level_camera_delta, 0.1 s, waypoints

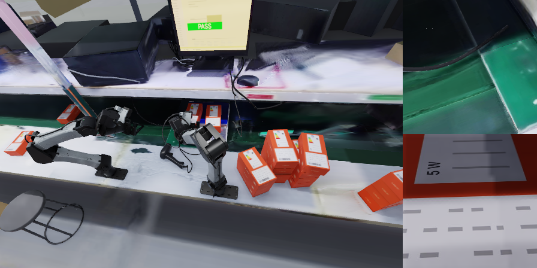R -141 769 733, 20 38 90, 98 -1 -21, 98. L -435 660 645, 41 57 71, 87 -1 -49, 98. Camera 905, -8 77 63, 100 10 0

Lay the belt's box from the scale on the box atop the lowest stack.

R499498501500500501501 L501500500500500500501
